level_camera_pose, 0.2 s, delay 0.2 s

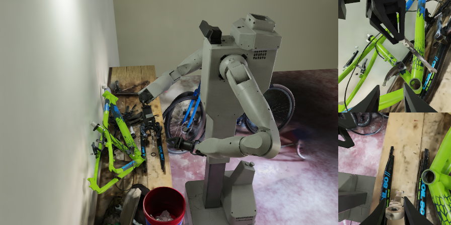R -104 1117 1432, 24 79 -56, -96 12 -24, 21. L -4 1127 1350, -91 5 41, 28 79 54, 29. Camera 1332, 0 56 83, 100 0 0
R474779608524579444404512476021 L499782587409505541528579554029

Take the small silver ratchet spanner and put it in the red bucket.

R474777613517561423402516490008 L493780596405500531523570568030
